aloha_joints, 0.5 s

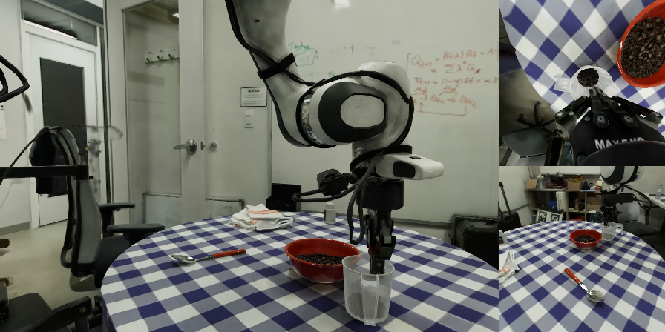R joints -7 32 -15 -115 13 147 30, 560 -229 68, 1 0 -100, 86 51 0, 4. Camera 40 -391 294, 75 65 -8, 66 -76 0
[-0.124, 0.560, -0.263, -2.012, 0.231, 2.566, 0.515, 0.04]

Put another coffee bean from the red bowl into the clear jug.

[-0.120, 0.549, -0.263, -2.036, 0.228, 2.573, 0.518, 0.00]
